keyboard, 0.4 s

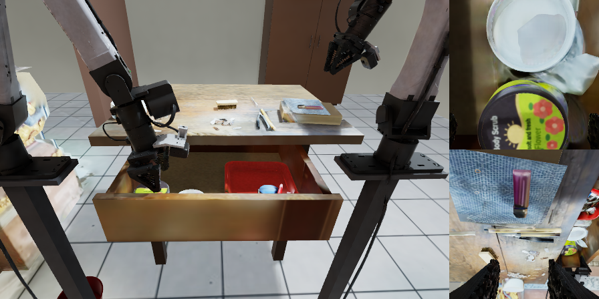R 312 126 698, -45 89 -2, 4 0 -100, 38. L -154 351 466, 25 97 -3, 3 -3 -100, 93. Camera 286, 1 50 87, 100 -2 0

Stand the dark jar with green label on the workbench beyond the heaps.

R> d1 f1 L> d1 f6 s1
